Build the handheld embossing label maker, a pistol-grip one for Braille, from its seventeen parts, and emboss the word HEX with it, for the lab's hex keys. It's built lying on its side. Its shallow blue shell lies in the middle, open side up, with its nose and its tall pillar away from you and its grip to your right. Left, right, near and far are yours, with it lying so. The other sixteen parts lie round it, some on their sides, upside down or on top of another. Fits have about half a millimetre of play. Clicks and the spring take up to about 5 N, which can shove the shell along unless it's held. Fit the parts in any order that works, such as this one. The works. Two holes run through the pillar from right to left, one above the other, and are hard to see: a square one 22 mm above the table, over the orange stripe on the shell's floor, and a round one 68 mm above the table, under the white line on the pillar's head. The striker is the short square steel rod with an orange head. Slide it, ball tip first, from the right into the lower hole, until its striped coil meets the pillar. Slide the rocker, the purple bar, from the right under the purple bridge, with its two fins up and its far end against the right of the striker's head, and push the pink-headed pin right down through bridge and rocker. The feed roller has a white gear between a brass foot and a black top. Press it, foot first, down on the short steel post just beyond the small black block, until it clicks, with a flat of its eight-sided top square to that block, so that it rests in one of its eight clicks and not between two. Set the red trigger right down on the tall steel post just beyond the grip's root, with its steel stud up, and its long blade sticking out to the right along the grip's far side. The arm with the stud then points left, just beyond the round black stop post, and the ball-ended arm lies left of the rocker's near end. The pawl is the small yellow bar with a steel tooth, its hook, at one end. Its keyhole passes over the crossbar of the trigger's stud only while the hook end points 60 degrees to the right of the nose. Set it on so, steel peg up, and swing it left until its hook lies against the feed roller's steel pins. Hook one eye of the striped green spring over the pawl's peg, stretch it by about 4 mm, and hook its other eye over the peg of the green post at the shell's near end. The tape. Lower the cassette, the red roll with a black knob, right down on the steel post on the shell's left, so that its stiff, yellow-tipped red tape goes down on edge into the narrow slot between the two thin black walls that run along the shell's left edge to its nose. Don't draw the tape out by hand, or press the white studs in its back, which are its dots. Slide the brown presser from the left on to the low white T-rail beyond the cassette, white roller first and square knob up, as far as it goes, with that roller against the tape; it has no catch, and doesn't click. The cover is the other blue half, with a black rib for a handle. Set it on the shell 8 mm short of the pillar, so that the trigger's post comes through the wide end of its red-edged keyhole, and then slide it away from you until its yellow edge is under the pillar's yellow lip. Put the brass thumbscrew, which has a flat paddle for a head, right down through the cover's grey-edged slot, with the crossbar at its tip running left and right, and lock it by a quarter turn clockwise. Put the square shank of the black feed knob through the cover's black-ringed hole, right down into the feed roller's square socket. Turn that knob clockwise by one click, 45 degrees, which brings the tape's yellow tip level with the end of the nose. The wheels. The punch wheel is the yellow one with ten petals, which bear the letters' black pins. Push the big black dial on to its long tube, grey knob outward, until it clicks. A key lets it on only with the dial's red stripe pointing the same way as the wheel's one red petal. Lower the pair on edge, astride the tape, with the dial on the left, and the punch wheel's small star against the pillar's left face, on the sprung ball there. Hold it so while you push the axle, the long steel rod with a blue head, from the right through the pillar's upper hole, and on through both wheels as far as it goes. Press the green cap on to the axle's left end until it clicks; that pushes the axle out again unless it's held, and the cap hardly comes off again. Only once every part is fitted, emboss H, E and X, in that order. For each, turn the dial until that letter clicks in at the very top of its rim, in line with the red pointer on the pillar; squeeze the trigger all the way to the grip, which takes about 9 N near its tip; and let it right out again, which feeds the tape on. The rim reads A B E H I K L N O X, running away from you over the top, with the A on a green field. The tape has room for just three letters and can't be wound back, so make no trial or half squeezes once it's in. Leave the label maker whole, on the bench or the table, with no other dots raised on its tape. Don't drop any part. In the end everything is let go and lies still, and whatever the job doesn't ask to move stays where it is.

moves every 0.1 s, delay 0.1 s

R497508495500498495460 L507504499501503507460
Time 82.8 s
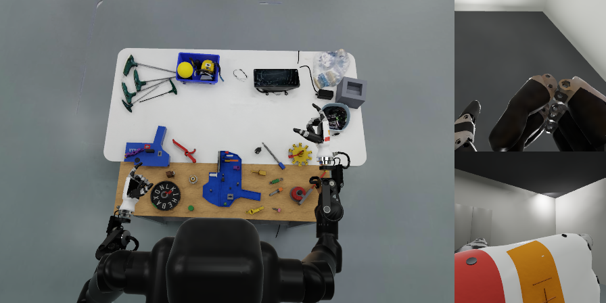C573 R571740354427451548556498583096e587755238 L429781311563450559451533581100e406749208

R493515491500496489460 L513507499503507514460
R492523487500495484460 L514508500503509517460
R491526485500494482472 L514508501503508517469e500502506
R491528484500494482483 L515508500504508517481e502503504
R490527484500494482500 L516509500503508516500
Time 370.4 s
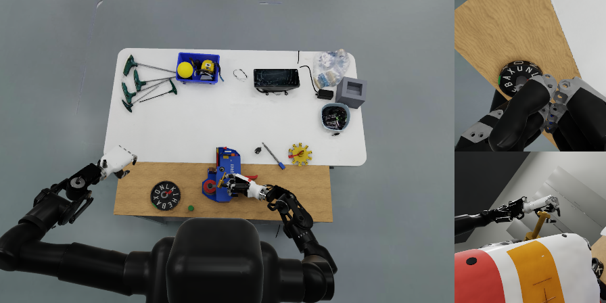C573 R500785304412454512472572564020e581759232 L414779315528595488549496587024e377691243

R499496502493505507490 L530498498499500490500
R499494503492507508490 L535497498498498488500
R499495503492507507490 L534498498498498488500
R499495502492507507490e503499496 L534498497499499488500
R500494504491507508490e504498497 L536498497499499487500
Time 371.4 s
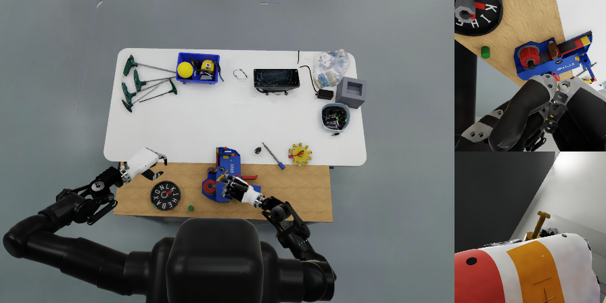C573 R500780308432442545465580549020e580760225 L446776314565575488538481591024e379698250

R501496503491508508490e503499496 L538498497498498487500e503522507
R501499501492505506490 L534504491496498488500
R502499502491506506490 L535500493498499488500
R501497503491507507490 L537497496498499487500
R501497502492506507490 L535498496498499488500
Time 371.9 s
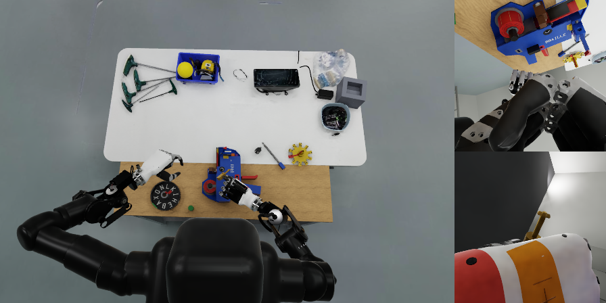C573 R501778310446443562461582541020e579760223 L463774313580559490530476592024e381707254

R501498502491506506490e501499496 L535498496498499488500
R501499502490506507490e503499497 L537498496498498487500
R501500500492505506490 L535498496498498488500
R502500501491506506490 L533499496498499490500e512532500
R502499501490506506490 L529500497498499491500e511531497
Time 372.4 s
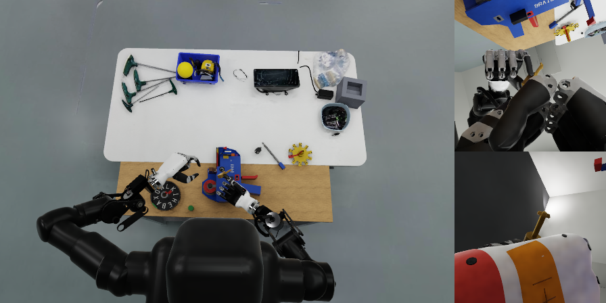C573 R502778311459449576455583532020e578760220 L480772313591541492521472594024e385718259

R501499501492505506490e501499497 L524506492496499492500
R501499501495504504490e504499502 L516502496498499495500
R501501500495503503490 L513502498
R501500501493504504490 L512503499e507515496
R501501501493504505490 L512503498e507517494
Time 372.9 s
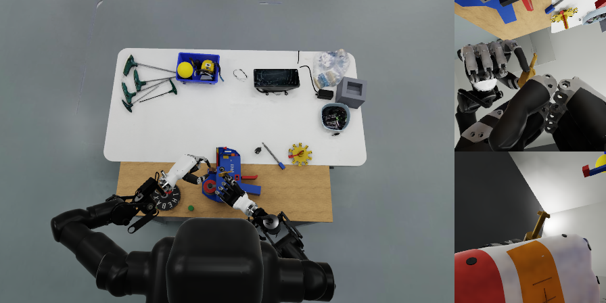C573 R503778312470456585450583525020e578760218 L488772312594533493517472594024e390728258

R501499501495504505490e502499500 L510506495
R501500500496503503490e505499503 L508504497
R500501499495502502490 L507502499
R500501500494503504490 L507502499
R501500500493504505490 L508502498e505511495
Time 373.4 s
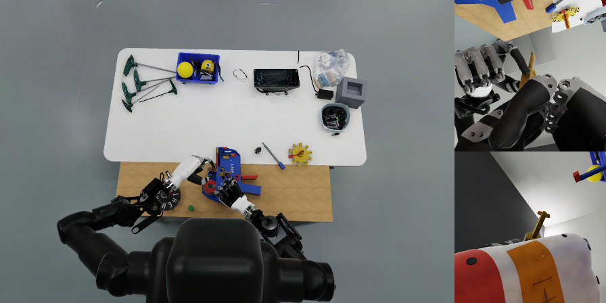C573 R503779312479464591445582519020e578759217 L492774311594533492517473595024e392732257

R501500500493504505490e501500499 L508502499e505512493
R500500500496502503490e503499502 L505505496
L503502498
hold
hold
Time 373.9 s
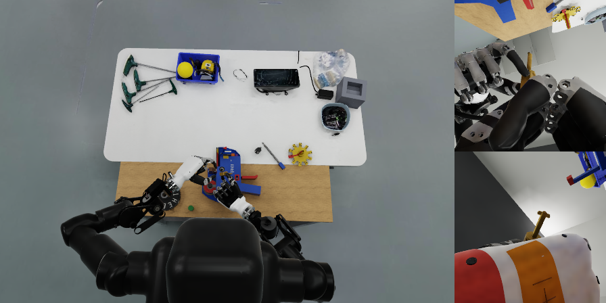C573 R504779312483469594442580516020e577759217 L494774311594533492517473595024e393735256

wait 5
L504502499501500499500
L509503498
L511505496
L510504497
L508504498e507511494
L504503499e505510492
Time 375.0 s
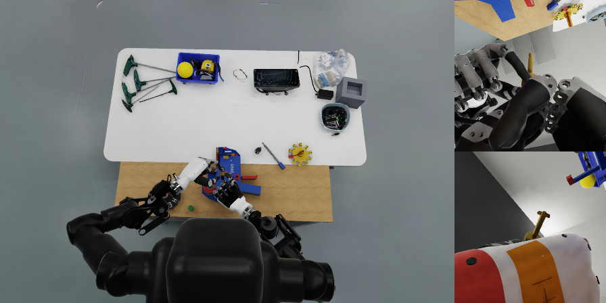C573 R504779312483469594442580516020e577759217 L498775311594532493517471594025e396738256

L504505497
L505504498
L505503499
L505503499
L505503499
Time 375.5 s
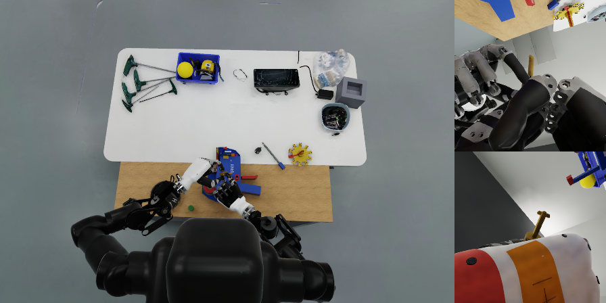C573 R504779312483469594442580516020e577759217 L501776310594532492517472594025e398741255

L503502499e504506496
Le502504496
L500503498499500500473
L500502499500500500473
L500501500500500500491
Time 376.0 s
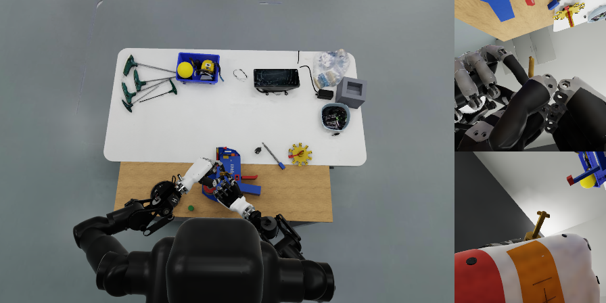C573 R504779312483469594443580516020e577759217 L502777310594532493517472594014e399743254

L500501500500500500492
L500501500500500500492
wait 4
R500499500500500500520
R500499500500500500520
R500499500500500500514
R501501500500501500505
hold
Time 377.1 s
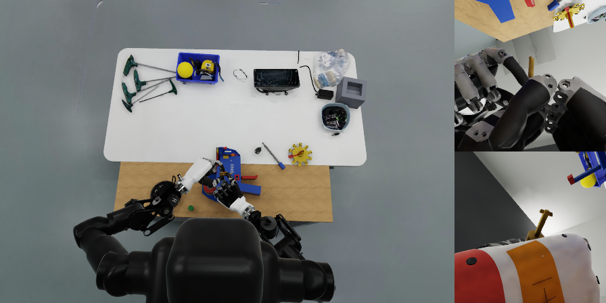C573 R504778312483469594442580516027e578759216 L502777310594532493517472594014e399743254

hold
hold
R502504491
R503506482
R509508478502498495500
R514508479505497491500e522488492
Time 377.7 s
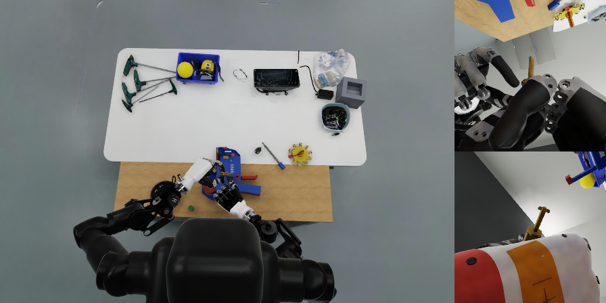C573 R505780306482468593444581517027e580758214 L502777310594532493517471594014e399743254

R517505488508497488500
R517503495510496485500
R518500500511496484500 L507504494498503502492
R518499501511496485500 L513509489496506505492
R517498502512495485500 L519513485495508511492
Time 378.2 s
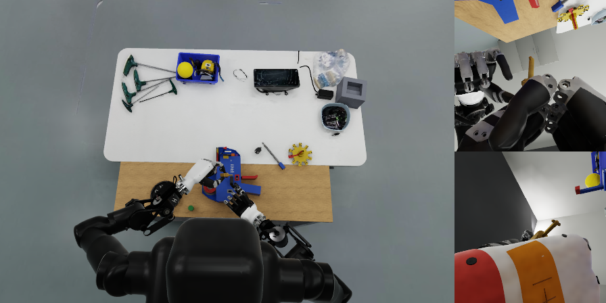C573 R512782303468460586462589527027e589753213 L503779308593534489520474595014e400743255

R517498503512495485500 L521515485496508515492
R518498503511495485500 L518513488497505516492e516503515
R518499503511495485500 L513512491497502517492e518505513
R518498503512495485500 L508513492497500518492
R518499503512495485500 L506512494498499518492
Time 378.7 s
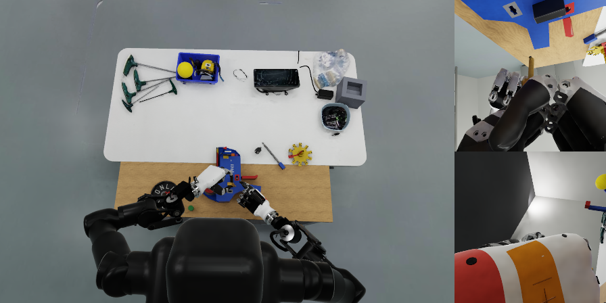C573 R520781304449455574483589543027e597748216 L509788302578558479532491594014e408745260

R518499503512495485500 L502511497498497517492
R518499503511495486500 L500511497498495517492
R518499503511494486500 L496531484492493513492e562551419
R518499503511494485500 L498538480490494508492e541525450
R518499504512494485500 L504527485493498502492
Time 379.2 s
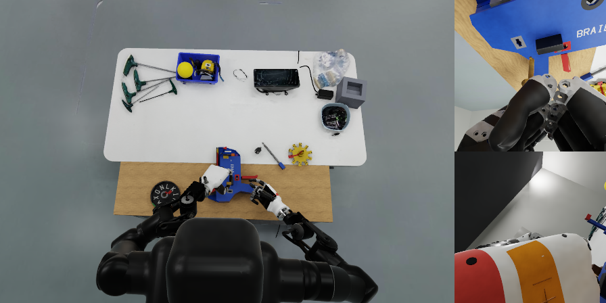C573 R529781304431457558501580559027e604741219 L508795302561578483527500596014e425759245

R518498503512494485500 L502516496
R519499503511494485500e513483509 L500509499
R518499503511493486500e513483510 L500505499
R518499503511493486500 L500502499
R518499503511493485500
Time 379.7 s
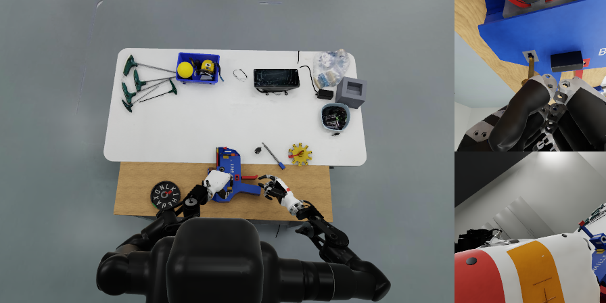C573 R537781305415467542512565575028e610734222 L509801300560577481526503596014e429761240

R518499502511493485500
R518498503510493486500
R518499503510493486500
R518498504511492485500
R518498503510492485500
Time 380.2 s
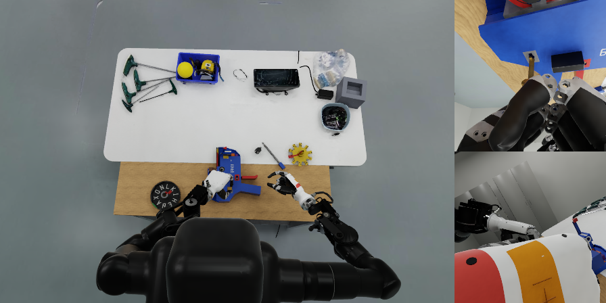C573 R545781306404485525516546588028e614727225 L509801300560577481526504596014e429761240

R518498503510492485500
R518498503510492486500
R518498504509492486500
R518499504509492485500
R518498503509492485500
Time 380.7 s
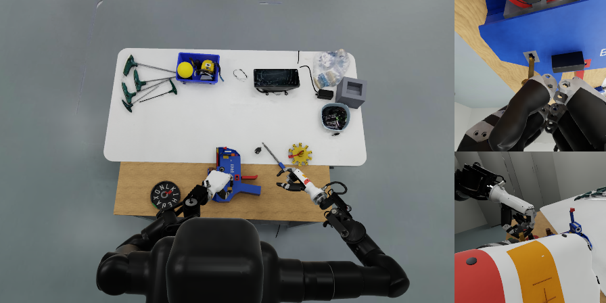C573 R554781307401508509511526596028e616720227 L509801300560577481526504596014e429761240

R518498503509492485500
R518498503509492485500
R518498503509492485500
R518498503508492485500
R518498504508491484500
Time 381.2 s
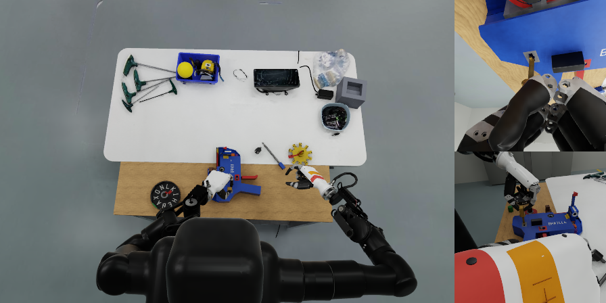C573 R563781307406534498501509600028e618714228 L509801300560577481526504596014e429761240

R518498504508491484500
R518498504507492485500
R518498503507492485500
R518498503507492484500
R518498503507492484500
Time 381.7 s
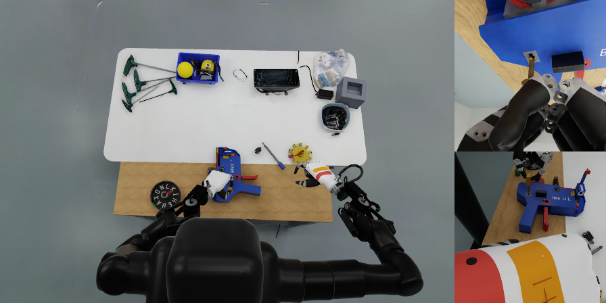C573 R572781309423562490484497599028e619707229 L509801300560577481526504596014e429761240

R518497503506491484500
R517497503506492484500
R517497503506492484500
R517498502505492484500
R517498503505492483500
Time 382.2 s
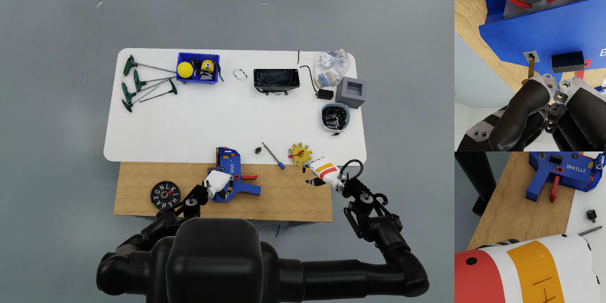C573 R582781309446583487468494594028e619702230 L509801300560577481526504596014e429761240

R516498503505492484500
R510498502503496490500
R509498502502497492500
R509499501502496491500
R509498501502496491500
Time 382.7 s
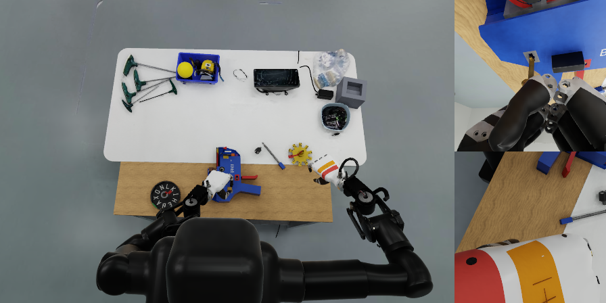C573 R587780310464593487459496591028e619699230 L509801300560577481526504596014e429761240

R507499501502497493500
R506499501502497494500
R506499501501497494500
R506498501501498494500
R506498501502498493500
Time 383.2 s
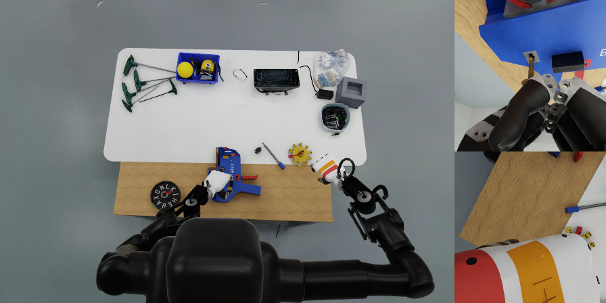C573 R591780311477597488453499588028e619698230 L509801300560577481526504596014e429761240

R505499501501498495500
R502499500
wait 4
L500500501
hold
L501502501
L501503501
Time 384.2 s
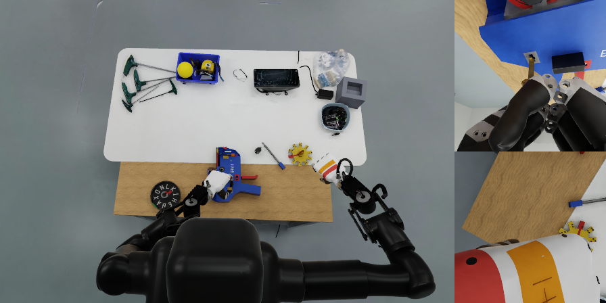C573 R592780311482598489451501587028e619697230 L509802300560577481526504596014e429761240

L501503501
L501503501
L500503501
L500502501
L500503501
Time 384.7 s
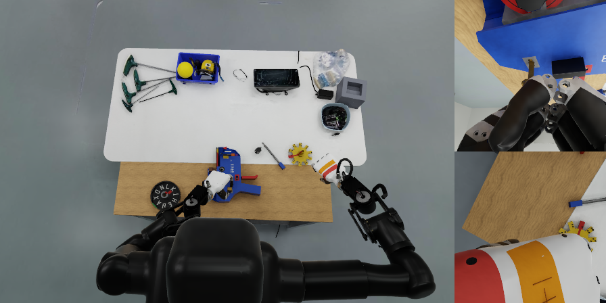C573 R592780311482598489451501587028e619697230 L509803300560577480526504596014e429761240

L501505500
L500506500
L500504501
L500504501
L500505500
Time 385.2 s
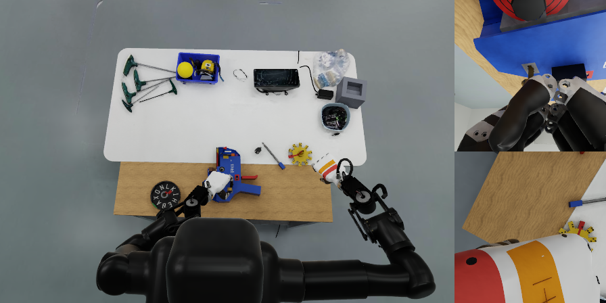C573 R592780311482598489451501587028e619697230 L509806300560577481526504596014e428761241

L500506500e496498505
L500504500e496498506
L498503503
L498503502
L499503501
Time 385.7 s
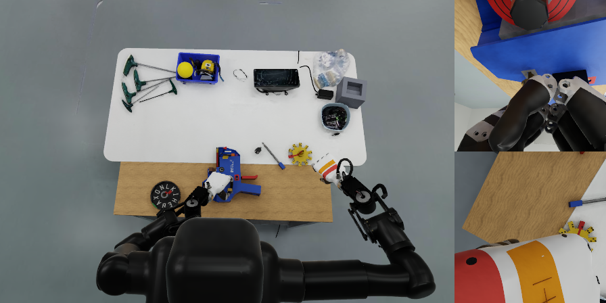C573 R592780311482598489451501587028e619697230 L509808300560577481526504596014e427760242

L500503501
L500504501
L500500500
L500500500
hold
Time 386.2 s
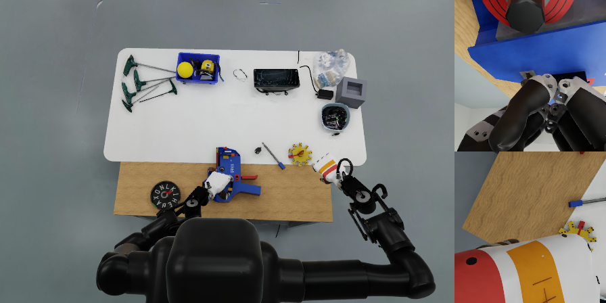C573 R592780311482598489451501587028e619697230 L509808300561577481526503596013e427760242

hold
hold
L500498500
L499496499
L500497500
hold
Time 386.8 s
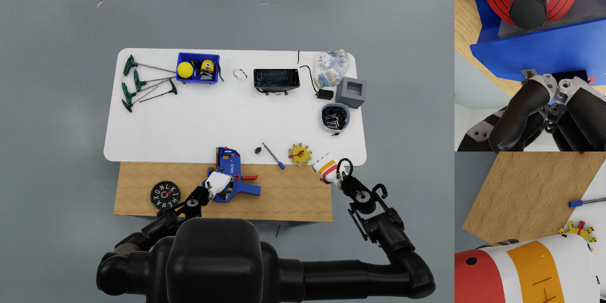C573 R592780311482598489451501587028e619697230 L509808300560578480527504596013e427760242

hold
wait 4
L500499500502497498493
L500499500503495496493
L499499500502495496493
L499499500502495496493
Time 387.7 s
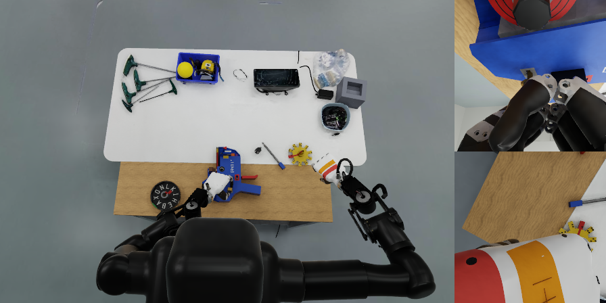C573 R592780311482598489451501587028e619697230 L509807300563576485522501598013e427761240

L500501500502497498493
L500503499
L500503499e496499505
L500503500e496498506
L499504501
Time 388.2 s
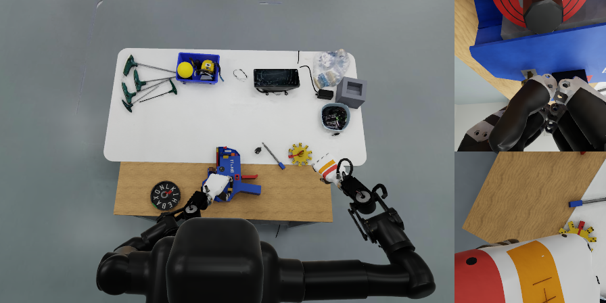C573 R592780311482598489451501587028e619697230 L509808300566574489519498598013e427761238

L500500500
L500500500
hold
hold
hold
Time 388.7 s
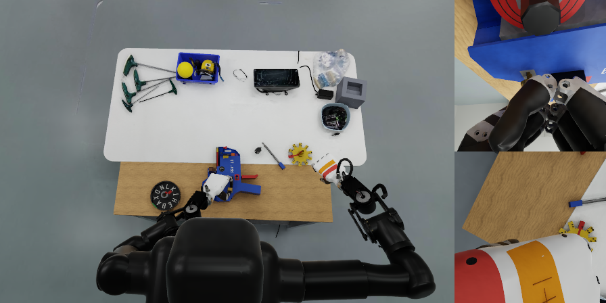C573 R592780311482598489451501587028e619697230 L509808300566574489519498598013e426761239

hold
L500498500
L500496501
L500496501
L500498501
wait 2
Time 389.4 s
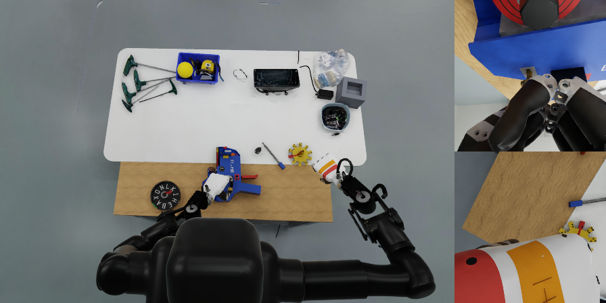C573 R592780311482598489451501587028e619697230 L509807300566575489519498598013e426761239

L500500501500498499493
L499500501500495498493
L499501500500494498493
L500501500500493499493
L500502500499496500493
L500502500
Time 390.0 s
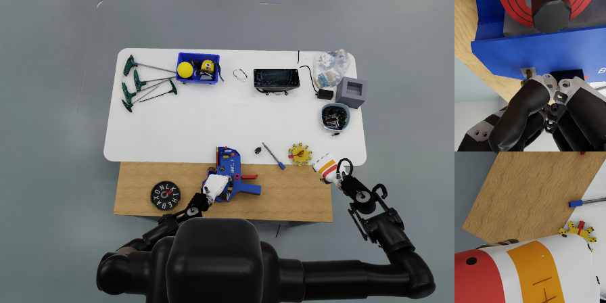C573 R592780311482598489451501587028e619697230 L509807300567574494511498599013e428761237

L500503500
L500503500
L501502500
L501502500
L501502500
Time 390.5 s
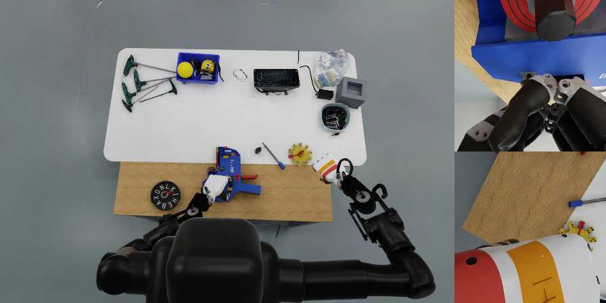C573 R592780311482598489451501587028e619697230 L509809300567574493511499599013e428761237

L501503500
L501503500
L500502500
L500502500
L500503500
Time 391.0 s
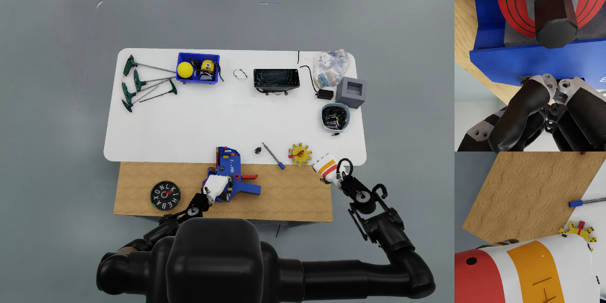C573 R592780311482598489451501587028e619697230 L509810300567574493511499599013e428761237

L500503500
L500503500
L500502500
L500500500
hold
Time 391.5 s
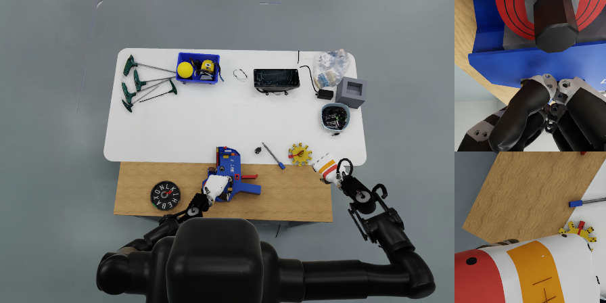C573 R592780311482598489451501587028e619697230 L509810301568573494511499599013e428761238

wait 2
L500500500500507500493
L500500499500515500493
L499500500500519500493
L498500501501518500493
L497501501501518500493
L497501501501518501493
